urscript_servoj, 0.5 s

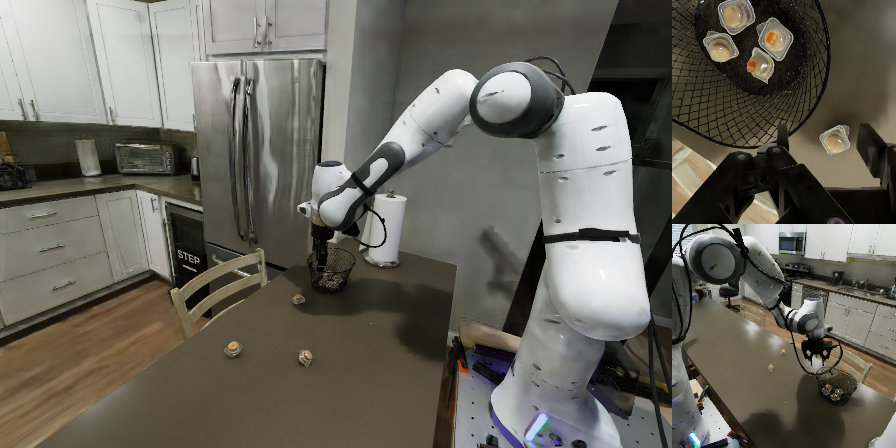R joints -8 19 -5 -121 -10 148 -37, 600 -155 144, 12 -16 -98, -54 82 -19, 54. Camera 226 562 575, 39 -86 -34, -90 -44 8
servoj([-0.1369, 0.3242, -0.0923, -2.1054, -0.1744, 2.5817, -0.6514])
rq_move(98)

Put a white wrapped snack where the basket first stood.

servoj([-0.2513, 0.6026, 0.0947, -1.7969, -0.0617, 2.4016, -1.2141])
rq_move(87)
